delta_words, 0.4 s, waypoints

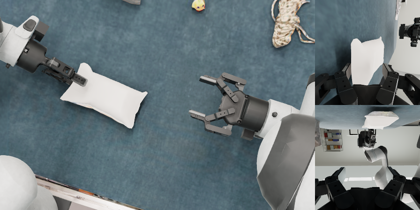R 94 871 241, -95 0 32, -32 0 -95, 76. L -205 970 305, 82 44 -37, 40 -90 -19, 60. Camera 1022, 0 97 24, 100 0 0

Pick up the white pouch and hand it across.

R left 1 down 1 near 1 tipaway 0 open 1 L right 22 down 4 near 10 tipaway 1 ccw 1 tipleft 2 close 1
